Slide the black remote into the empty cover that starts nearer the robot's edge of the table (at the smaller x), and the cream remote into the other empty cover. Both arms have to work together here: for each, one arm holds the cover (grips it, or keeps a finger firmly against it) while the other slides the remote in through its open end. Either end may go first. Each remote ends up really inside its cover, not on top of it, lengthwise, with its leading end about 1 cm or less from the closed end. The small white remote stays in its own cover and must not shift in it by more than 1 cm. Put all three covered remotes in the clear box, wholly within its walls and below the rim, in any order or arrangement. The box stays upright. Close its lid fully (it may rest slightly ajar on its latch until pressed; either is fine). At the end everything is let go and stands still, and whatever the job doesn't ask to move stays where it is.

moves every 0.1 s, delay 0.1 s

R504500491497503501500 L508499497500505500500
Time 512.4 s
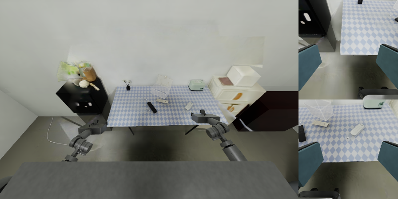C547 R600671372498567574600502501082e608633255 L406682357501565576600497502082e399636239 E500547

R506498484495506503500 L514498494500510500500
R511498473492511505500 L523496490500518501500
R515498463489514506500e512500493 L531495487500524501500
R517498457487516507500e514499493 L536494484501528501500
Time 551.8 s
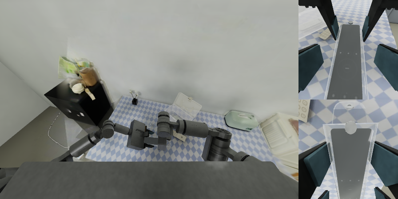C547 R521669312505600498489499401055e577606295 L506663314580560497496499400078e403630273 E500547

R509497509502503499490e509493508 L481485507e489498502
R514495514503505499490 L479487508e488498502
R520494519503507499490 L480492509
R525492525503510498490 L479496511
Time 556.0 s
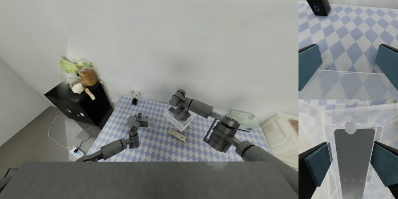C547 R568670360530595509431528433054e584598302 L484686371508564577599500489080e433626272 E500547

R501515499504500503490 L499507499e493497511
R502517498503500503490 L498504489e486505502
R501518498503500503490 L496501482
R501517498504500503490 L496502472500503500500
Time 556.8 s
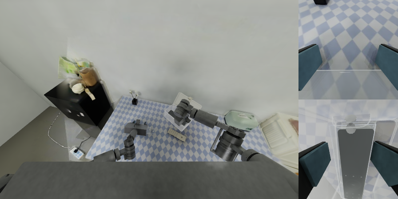C547 R569681359523596518429529436063e592607297 L481687356512563576599500485080e423633262 E500547

L492503464499504500500
L494503471499503500500
L495502477e496506473
L497502488e502503480
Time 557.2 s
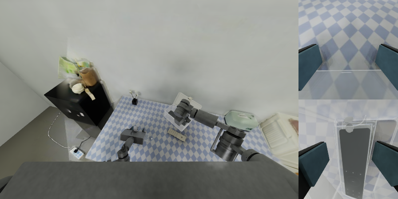C547 R569681359523596518429529436065e592607297 L479687343516563576598499480080e416637252 E500547

L499503495
hold
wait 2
R500492501 L500496500
R501484500 L500492500
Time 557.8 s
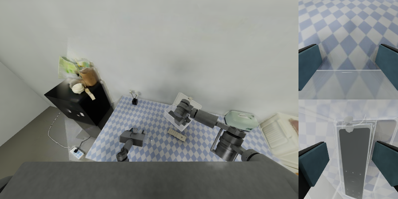C547 R569680359522596517429528436065e593606298 L478687341516564575598500480080e416638248 E500547

R500473499 L500488499500504500500
R500466498500499501500 L500485499500506500500
R499469489498497503500 L498485498500512500500e484502496
R499474478497495504500 L498486497500517500500e475502498
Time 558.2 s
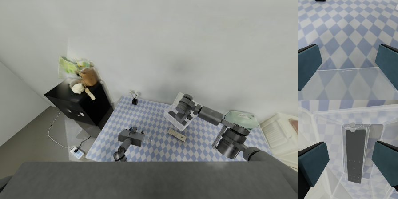C547 R569669357521596517429527435065e596606298 L478682340522564574596500472080e412638248 E500547

R498488464494492506500e518517486 L496490495500522500500
R497501454492490508500e518524479 L496493494501527500500
R496512449491490509504 L494494495501529500500e444486530
R498517449491490508500 L493494496500529501500e448479536
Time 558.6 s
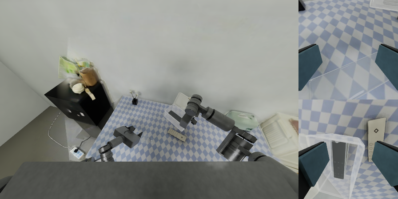C547 R567665341510599510436514424065e604611293 L478679337547564560580499439080e394635255 E500547

R499520459493492506500 L494493496500528501500
R499520469495494505500 L494493496501529501500
R500516482497497503500 L492493497501529501500
R500513492 L491494497501529501500e481461542
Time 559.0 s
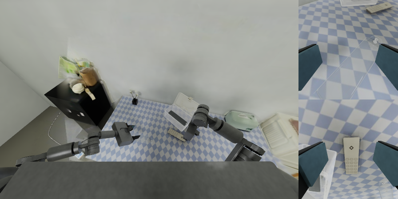C547 R567673325500600501444501417068e610618284 L476676333568565534546499411080e374622274 E500547

R500507498 L494493497501529500500
R500502499 L495491496500530499500
L496489495499530499500e515481529
L498487496500529498500
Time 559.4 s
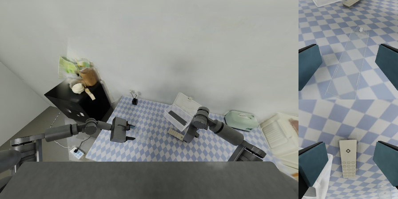C547 R567675324499600500444500417068e611619282 L473676331575566505507499400080e371609289 E500547

L502488498500522497500
L501493501500513499500e521506505
L500497500500506500500e512509497
L502499500
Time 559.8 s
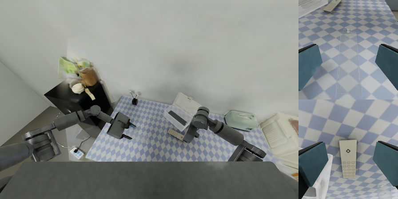C547 R567675324499600500444500417068e611620282 L473672330574565483478500402080e380608295 E500547

hold
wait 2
R498506499499501500509 L502505500
R497512497499503500509 L505511499
R496517497500503500509 L508518498e516516491
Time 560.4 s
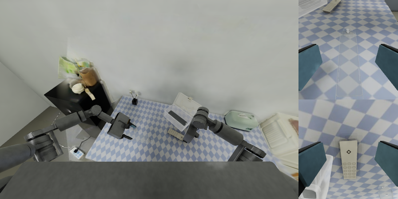C547 R567677324500600500443499418075e611620282 L473674329574565483479500402080e382609294 E500547

R496521497500503500506 L510523498500499499500e520519489
R498519498 L510522497
R500516498 L506520498
R500513499 L503516499
